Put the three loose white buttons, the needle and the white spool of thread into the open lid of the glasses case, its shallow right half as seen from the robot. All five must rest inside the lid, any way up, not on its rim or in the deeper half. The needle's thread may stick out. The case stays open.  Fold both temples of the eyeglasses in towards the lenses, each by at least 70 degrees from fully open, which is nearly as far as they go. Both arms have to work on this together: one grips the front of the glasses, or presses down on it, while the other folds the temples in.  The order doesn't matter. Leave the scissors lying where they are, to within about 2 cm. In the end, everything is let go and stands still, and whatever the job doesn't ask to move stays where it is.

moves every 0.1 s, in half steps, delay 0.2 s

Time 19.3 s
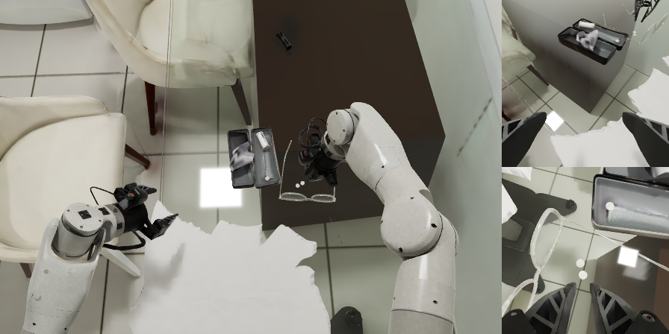C566 R531789368468594490472501596017e567697304 L441770344553571547566500425082e394734237

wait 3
R492512499
R484526498
R481534497
R486536498
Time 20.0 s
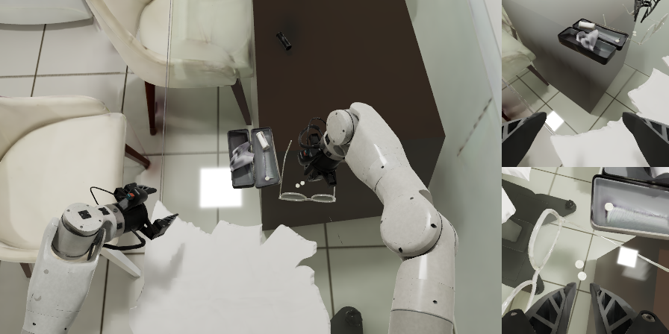C566 R530791368467594490472500596017e566699304 L441770344553571547566500425082e394734237

R494526499
R498516498
R500510500
R498510500
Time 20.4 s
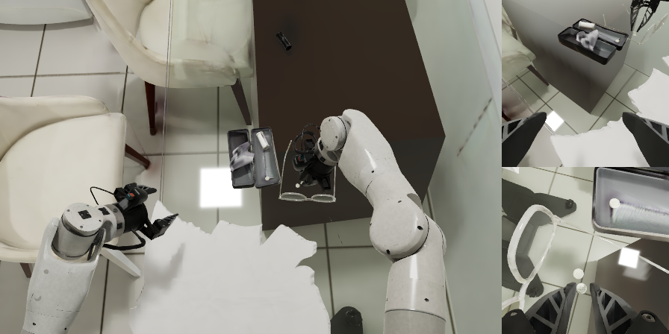C566 R528796368467594490472501596017e563703304 L441770344553570547566500425082e394734237

R498506500
R498504498
R497504496
R497504496
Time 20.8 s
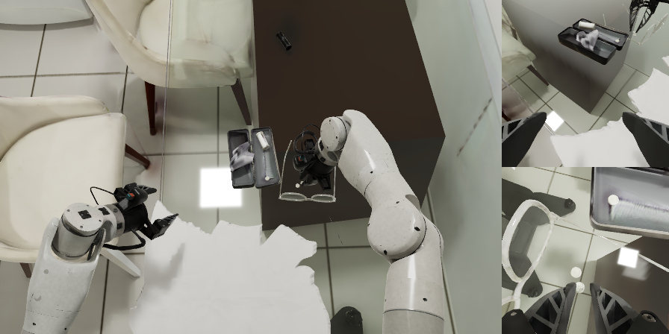C566 R528797368467594490472500596018e563704304 L441770344553570547566500425082e394734237

R497504496
R500504498
hold
R500504498
R499504496
R499504496
R500502498
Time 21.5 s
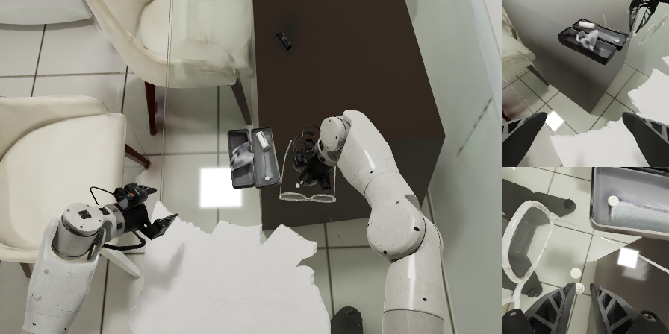C566 R528797368467594490472500596018e563704304 L441770344553570547566500425082e394734237

R500502498
R500504498
hold
hold
